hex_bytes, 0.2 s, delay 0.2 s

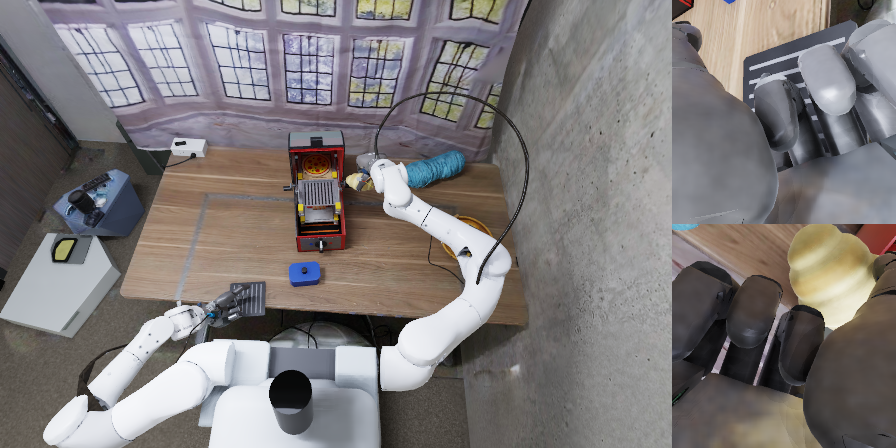R 109 1056 804, 0 100 1, -13 1 -99, 52, tips -50 -134 238, -48 -200 239, -15 -137 142, 7 -135 145, 23 -142 130. L -273 1270 486, 84 17 51, -15 99 -8, 54, tips -42 132 233, -41 198 234, -12 139 145, 10 140 147, 28 145 133. Camera 1350, 2 86 52, 100 -2 0

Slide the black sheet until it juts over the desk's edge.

8D38098578038007F7EC080080080080080080080080080080080080080080080080080080080080080067B800800800800800800800800800800800800800800800
